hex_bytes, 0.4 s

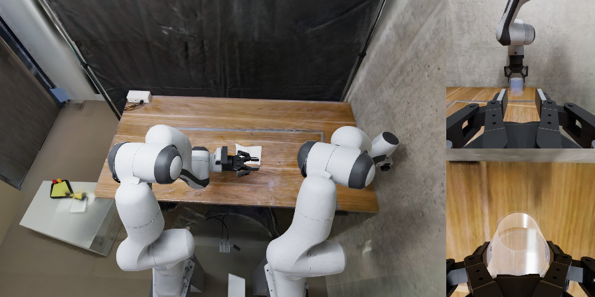R 664 1169 578, 0 100 0, -5 0 -100, 66. L 140 1037 570, 100 -1 -4, -4 0 -100, 37. Camera 1246, -1 85 53, 100 1 0

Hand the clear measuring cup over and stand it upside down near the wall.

7FD7FB7E780080080000580080080080080080092D
